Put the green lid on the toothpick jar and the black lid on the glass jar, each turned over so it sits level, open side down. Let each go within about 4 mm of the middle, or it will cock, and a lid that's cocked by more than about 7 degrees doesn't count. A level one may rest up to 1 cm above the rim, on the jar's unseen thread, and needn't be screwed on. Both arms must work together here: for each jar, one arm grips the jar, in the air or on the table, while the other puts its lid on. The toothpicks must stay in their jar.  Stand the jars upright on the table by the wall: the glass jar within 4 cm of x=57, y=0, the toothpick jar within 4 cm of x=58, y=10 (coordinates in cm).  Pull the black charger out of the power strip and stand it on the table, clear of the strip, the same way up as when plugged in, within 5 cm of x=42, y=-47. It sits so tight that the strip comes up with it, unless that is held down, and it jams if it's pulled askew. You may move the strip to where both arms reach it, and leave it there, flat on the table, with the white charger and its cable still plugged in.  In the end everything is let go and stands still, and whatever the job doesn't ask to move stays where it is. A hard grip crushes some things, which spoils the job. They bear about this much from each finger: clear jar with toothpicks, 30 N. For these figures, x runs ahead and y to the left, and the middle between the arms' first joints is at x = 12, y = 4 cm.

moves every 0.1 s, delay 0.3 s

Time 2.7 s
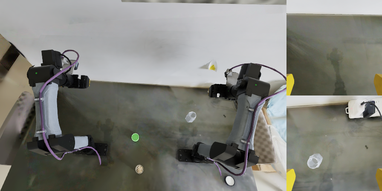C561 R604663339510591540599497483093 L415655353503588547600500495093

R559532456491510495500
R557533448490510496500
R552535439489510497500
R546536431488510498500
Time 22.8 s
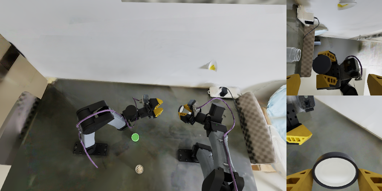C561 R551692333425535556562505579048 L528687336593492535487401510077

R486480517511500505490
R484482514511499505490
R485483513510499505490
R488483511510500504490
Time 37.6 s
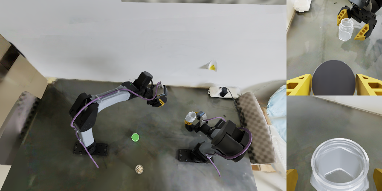C561 R576723332445534576581501558079 L530690345583556494493499400049

R502498502
hold
hold
hold
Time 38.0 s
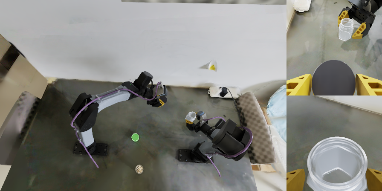C561 R577723333445535576581501558069 L530690345583556494493499400049

hold
hold
hold
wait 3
R499500499500500500495
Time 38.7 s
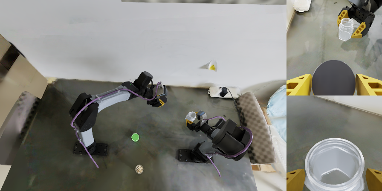C561 R577723333446535576581500558069 L530690345583556493493499400049

R500500499500500500495
R500500499500500500473
R499500499500500501475
R499500500500500500487
R499500500500500500490
R499500499500500500490
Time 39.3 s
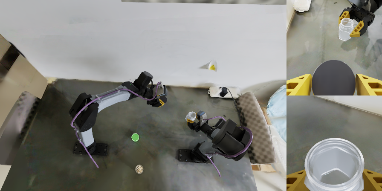C561 R577723333446535576581500558050 L530690345583556493493499400049

R500500499500500500490
R500489499
R499477499
R498469501500499500490
R496468501499498501490
R487479501495493504490
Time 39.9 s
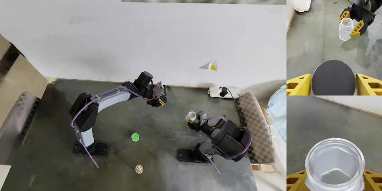C561 R577721333446534577581499558050 L530690345583556493493499400049

R478487501494488505490
R470494504494482504490
R468498506496479503490
R466499508498478502490
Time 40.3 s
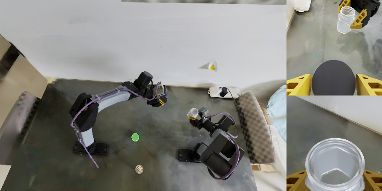C561 R575711335442534574578496563050 L530690345583556493493499400049

R467498509500477501490
R467496509501477500490
R467495510501477501490
R466495509501477501490
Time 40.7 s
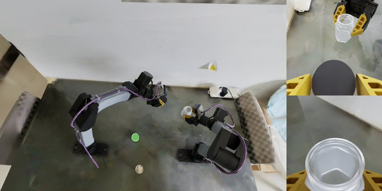C561 R564711338426536557561500579050 L530690345583556493493499400049

R465496507500476502490
R476497503500483503490
R478497501500484503490
R479496499499485504490
